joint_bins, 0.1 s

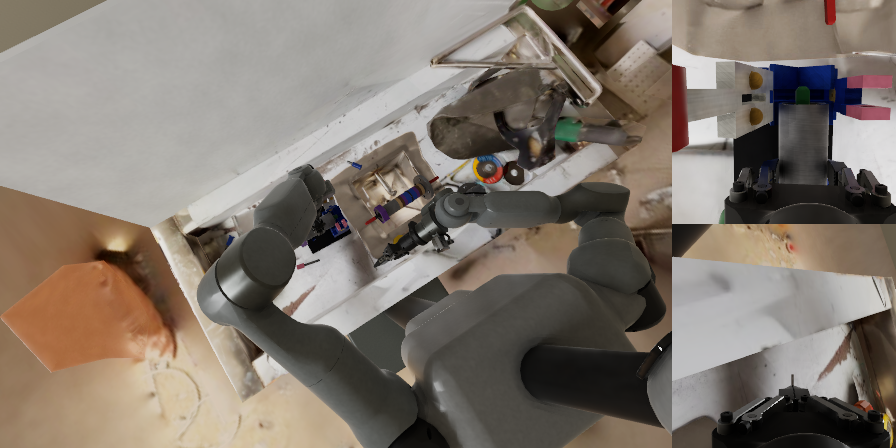R joints -48 38 -23 119 -36 26 -43, 231 52 115, -8 76 -65, 26 64 72, 1. L joints 133 76 -59 -84 -66 27 43, 440 150 109, -16 3 -99, -99 4 16, 48. Camera 264 182 1069, 16 -9 -98, -52 -85 0

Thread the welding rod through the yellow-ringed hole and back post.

131 133 118 131 109 122 127 0 128 128 128 128 128 128 128 106
